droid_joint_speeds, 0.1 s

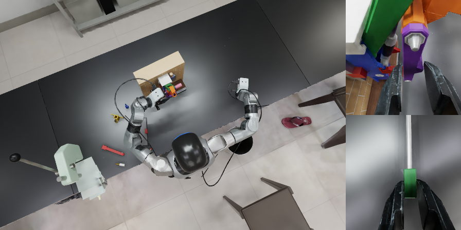R joints -1 -79 -16 22 92 67 -19, 217 -441 40, 35 -27 -90, -54 -84 5, 14. L joints -79 41 -31 5 -39 54 -62, 325 -26 198, 8 -87 -49, -100 -8 -2, 23. Camera 17 69 1189, 20 -8 -98, -41 -91 -1

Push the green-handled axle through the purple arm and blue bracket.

[0.74, 0.16, -0.45, -1.10, -0.48, -0.62, 0.17, 1.00, 0.00, 0.00, 0.00, 0.00, 0.00, 0.00, 0.00, 0.80]
